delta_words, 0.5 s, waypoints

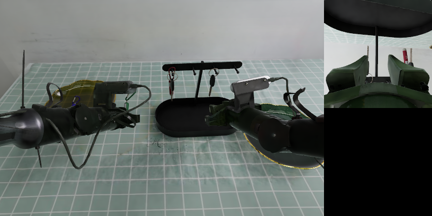R 153 396 390, -25 50 83, -95 1 -30, 33. L -114 429 389, 26 68 68, -97 17 20, 13. Camera 527, -1 71 70, 100 1 0

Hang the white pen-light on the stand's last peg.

R right 152 down 32 near 36 tipnear 28 cw 10 tipright 6 open 1 L right 155 up 27 near 1 tipaway 28 ccw 6 tipright 5 close 13
